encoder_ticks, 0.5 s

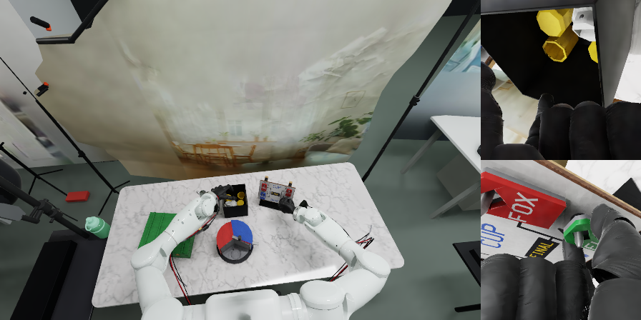R joints -54 -30 27 -84 -125 -4 -18, 557 -300 122, 65 -28 -70, -40 -92 -1, 26, tips 5 -117 200, 3 -157 198, -9 -122 125, 3 -126 100, 12 -120 79. L joints 31 -61 -14 -71 -5 18 -9, 596 11 164, -5 -80 -60, 93 19 -33, 61, tips -40 102 222, -32 174 205, -22 124 120, -8 125 110, 5 126 101. Camera -46 -7 1296, 62 -4 -78, -10 -99 -3
1437,1702,2359,1093,628,1999,1840,26,5,-117,200,3,-157,198,-9,-122,125,3,-126,100,12,-120,79,2402,1351,1887,1236,1987,2250,1942,61,-40,102,222,-32,174,205,-22,124,120,-8,125,110,5,126,101

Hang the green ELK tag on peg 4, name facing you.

1437,1702,2358,1093,628,1999,1840,44,-2,-112,202,-1,-164,201,-9,-122,125,3,-126,100,12,-120,79,2371,1376,1876,1182,1978,2291,1909,65,-40,102,222,-32,174,205,-22,124,120,-8,125,110,5,126,101
